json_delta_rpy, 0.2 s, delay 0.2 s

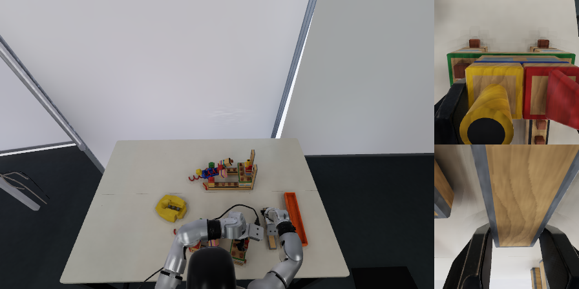R 383 -272 14, 49 -1 -87, 2 100 0, 31. L 219 -126 122, -9 -24 -97, -96 27 2, 63. Camera -64 -9 1015, 67 -3 -74, -4 -100 0

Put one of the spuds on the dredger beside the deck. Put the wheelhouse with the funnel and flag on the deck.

{"right": {"grip": 0.22}, "left": {"position": {"x": 0.1, "y": 0.4, "z": -4.2}, "rotation": {"roll": 0.1, "pitch": 0.1, "yaw": -0.1}, "grip": 0.61}}
